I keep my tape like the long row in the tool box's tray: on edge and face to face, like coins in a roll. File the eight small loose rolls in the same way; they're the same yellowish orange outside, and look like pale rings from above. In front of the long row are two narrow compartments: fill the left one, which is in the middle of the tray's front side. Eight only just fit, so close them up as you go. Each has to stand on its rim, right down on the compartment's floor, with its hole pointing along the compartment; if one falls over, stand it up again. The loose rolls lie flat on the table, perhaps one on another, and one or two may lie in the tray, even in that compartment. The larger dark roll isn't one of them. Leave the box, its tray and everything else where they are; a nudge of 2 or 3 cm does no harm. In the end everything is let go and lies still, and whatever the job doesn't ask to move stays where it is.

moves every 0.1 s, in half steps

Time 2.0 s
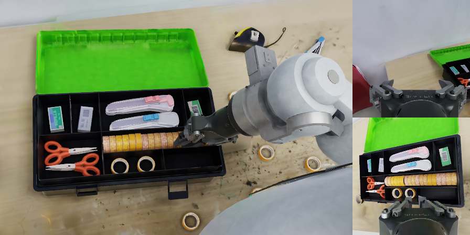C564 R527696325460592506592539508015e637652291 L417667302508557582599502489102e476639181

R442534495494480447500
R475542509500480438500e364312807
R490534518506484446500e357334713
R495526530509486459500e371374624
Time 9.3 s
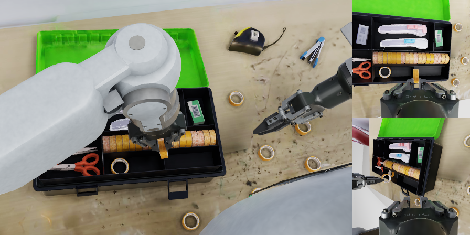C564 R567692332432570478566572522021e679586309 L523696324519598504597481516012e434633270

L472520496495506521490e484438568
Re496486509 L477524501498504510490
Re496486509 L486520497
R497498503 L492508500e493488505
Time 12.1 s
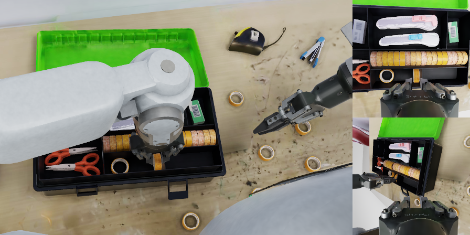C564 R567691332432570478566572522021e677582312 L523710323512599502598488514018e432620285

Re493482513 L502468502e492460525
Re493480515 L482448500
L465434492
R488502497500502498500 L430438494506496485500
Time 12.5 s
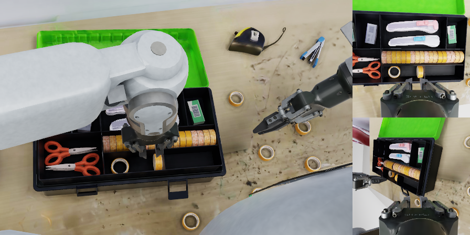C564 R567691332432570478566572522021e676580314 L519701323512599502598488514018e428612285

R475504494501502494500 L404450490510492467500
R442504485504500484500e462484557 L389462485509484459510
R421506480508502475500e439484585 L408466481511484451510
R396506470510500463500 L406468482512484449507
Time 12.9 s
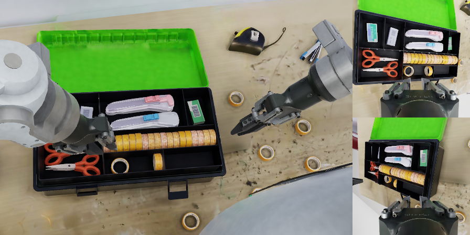C564 R555694332443581484578559521021e666580327 L498690320545588513586453519027e410594245

R385510465512502456500 L401470485509482451500
R375506463515500452500e312522639 L399476491507482459500
R383512463514500450500e285548615 L405482493512482468500
R426504475508498473500 L444488495500492482500
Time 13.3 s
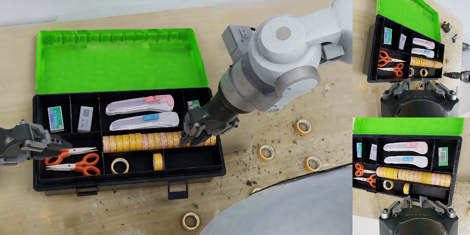C564 R531696325472596493593529522021e631586351 L480686318565572525568430523027e409580228

R427510487510500474500 L475504502495500495500e494458542
R417524493514508456500e303564528 L496504509497504497500e493462558
R393526486514500466500e312584506 L486506507e496468542
R410536488507504477500 L485504505
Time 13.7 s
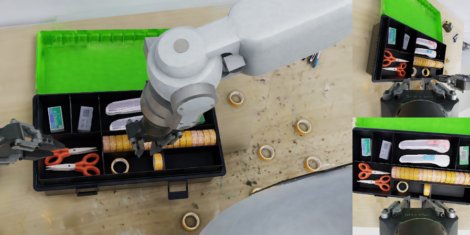C564 R515699321492600498597508521021e602598355 L478686318566571523567430523027e408575233

R454538504507502487500 L497500503
R479534512507500495500e473550482 L501498504
R505526515505500495500e501542488 L501496504
R509514504 L501496504
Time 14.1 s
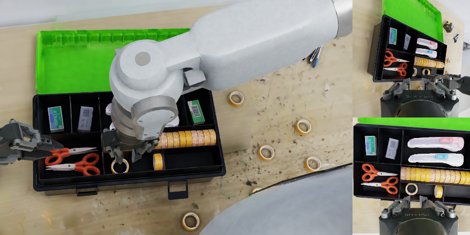C564 R508705319497600499598504520021e592608352 L478687318566572523568430524027e408575233

R509504514505500497500 L501498504
R511504513505500497500
R511504513505498497500
R511504513505498495500
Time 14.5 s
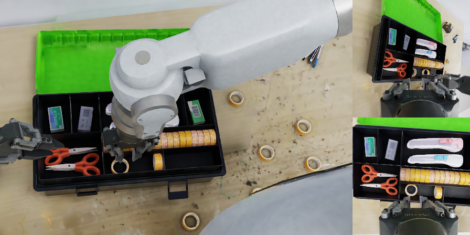C564 R508705320497600500598503520021e592608352 L478686318566571524567430524027e408575234

R508502510
R505502507
R503502505
hold
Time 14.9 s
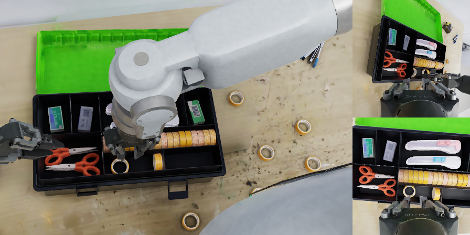C564 R509706321498600501598502520021e592607352 L478686318566571524567430524027e408575234

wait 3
R502506500
R502512502
R502528502e516548483
R502542500e518562477
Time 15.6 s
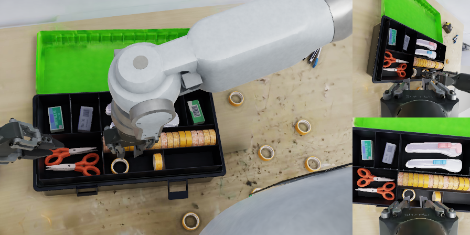C564 R509709322498600502598501521021e592611351 L478686318566571524567430524027e408575234

R502548490
R500544498 Le499484514
R502534498 Le500482516
R503524497e509532486
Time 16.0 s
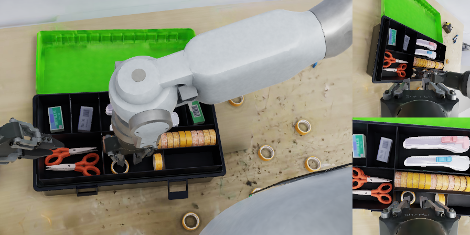C564 R509717322499600502598501520021e593617348 L478686319566571524567430523027e408573236

R498512498500500502478e509528486
R499504494498502502478
R500498500500500500488 Le501476521
Le502472527
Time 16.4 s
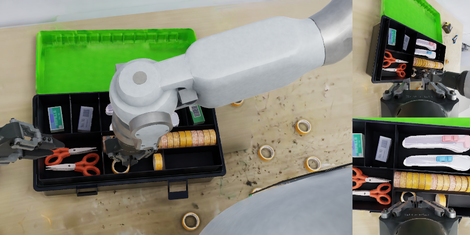C564 R509718322498600501598501520003e594619347 L478686318566571524567429524027e408571237

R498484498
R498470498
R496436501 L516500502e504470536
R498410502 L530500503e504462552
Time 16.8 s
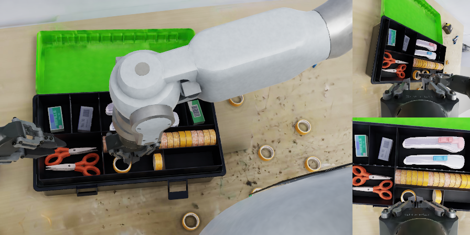C564 R510712321499600501598501520003e594617348 L479687319566571524567430524027e408569240

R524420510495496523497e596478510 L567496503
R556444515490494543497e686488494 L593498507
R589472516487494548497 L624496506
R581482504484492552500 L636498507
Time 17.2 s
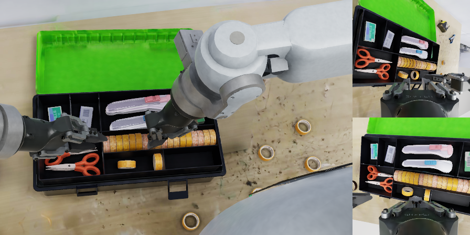C564 R519699324468595493591533524000e628612345 L499687323566571525567430524027e410565256

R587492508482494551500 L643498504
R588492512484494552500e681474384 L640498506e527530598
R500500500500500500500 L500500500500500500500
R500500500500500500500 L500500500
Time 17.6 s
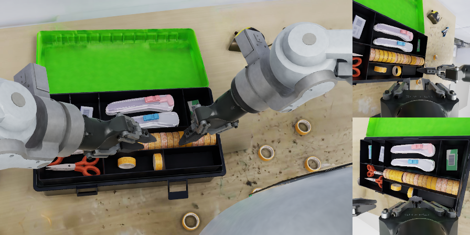C564 R527698326449585486582553524000e654610332 L515686324566571524567429524027e412569268

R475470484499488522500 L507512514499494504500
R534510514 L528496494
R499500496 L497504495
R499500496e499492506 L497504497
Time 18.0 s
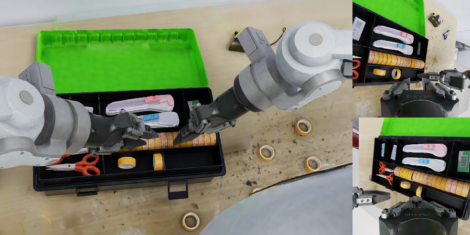C564 R528696326446582485579557525000e656609331 L517686325566571524567429524027e413569270

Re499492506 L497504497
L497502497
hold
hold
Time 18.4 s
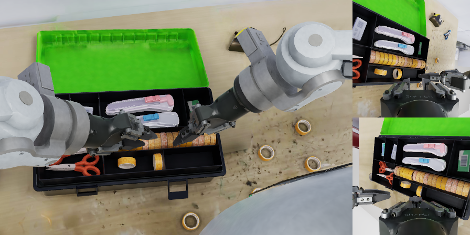C564 R528696326446582485578557526000e656609331 L517687325566571524567430524027e413568270

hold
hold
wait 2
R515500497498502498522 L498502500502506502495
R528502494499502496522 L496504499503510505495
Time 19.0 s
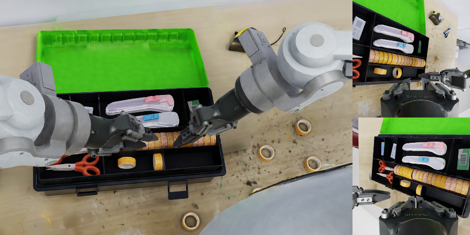C564 R529696325446583484579556525010e657608330 L517687324566572523568430522025e414568272

R562506490503506486517 L487508501508522510500
R586508483504510481505 L484510498509530514500
R609506472504516472500 L481512502510538519500
R624508469504520464500 L479512501514544522500
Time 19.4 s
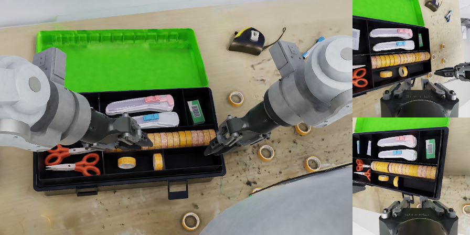C564 R549699322461592492590540518021e665603324 L515688323562578512578438498023e417564278

R625512463503520462500 L478512505515546522500e521484536
R625518467505520460500e532500458 L483512502514546522500e524484538
R614548467505520462500e518522465 L487512505514546522500
R598572467504520466500 L487510503514548522500
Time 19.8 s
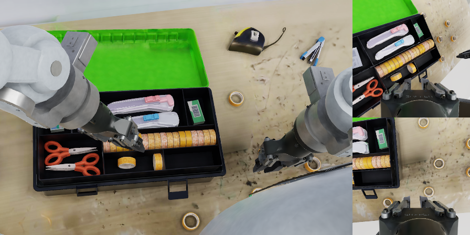C564 R571704318484599500599516506021e670603318 L513691322553585501581450468023e422560286

R574586474500514473500 L488510506514548520500
R550588479498508481500 L490512506514546520500
R533568489500506490500 L490514506514546522500e564460560
R523546491 L493512503514548522500e576454563
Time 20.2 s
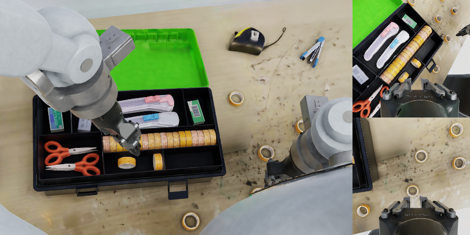C564 R583720314498600501600502498021e667609318 L512694322536593493568469433023e434553298

R513524497 L489514504514548522500
R508510500 L492516500514546522500
R504502501 L494516499514546522500e583468550
L497514497512548521500e590468547
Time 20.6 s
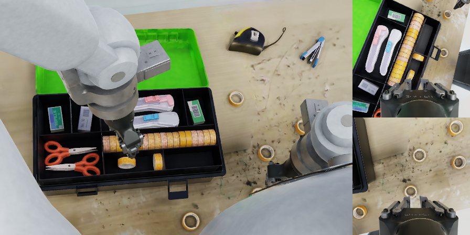C564 R584722314498600501600502498021e668609318 L510697322518598493543486411023e450547309

L494516501512548521500
L496518501514548522500
L497518497512542517500
L499516494507534514500
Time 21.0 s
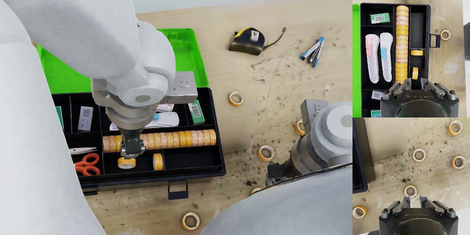C564 R584722314498600501600502498021e668609317 L510700322503600499513499401023e464545316

L499520494504520509500
L500522498501508504500e501528513
L498516498e490522506
L503506503
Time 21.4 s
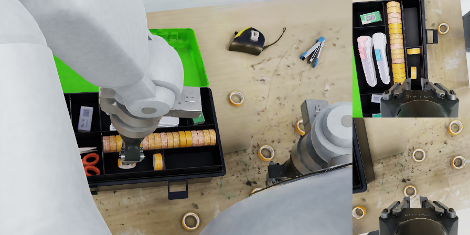C564 R584722314498600501600502498021e668609317 L509703321499600499507499400023e467548318

L501500504
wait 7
L502504500
L504508501
L503516503502502498500
